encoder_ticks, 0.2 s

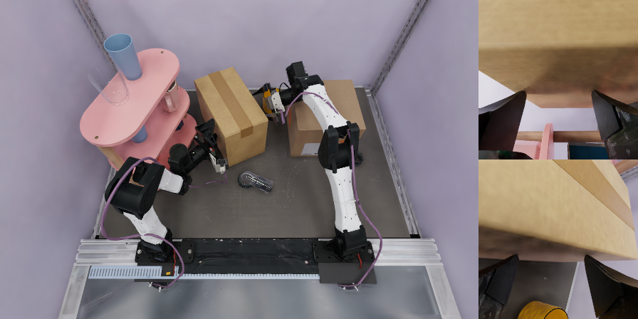R joints 15 142 138 -61 -68 -112, 508 -23 169, -10 94 -33, 65 31 69, 85. L joints -17 99 26 72 28 91, 404 136 159, 71 -70 -1, 0 1 -100, 85. Camera -163 15 951, 49 3 -87, 0 -100 -3
2223,3666,3618,1354,1270,772,85,1854,3169,2345,2869,2361,3088,85

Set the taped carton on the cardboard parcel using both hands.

2211,3658,3620,1360,1317,760,85,1867,3196,2352,2878,2364,3073,85
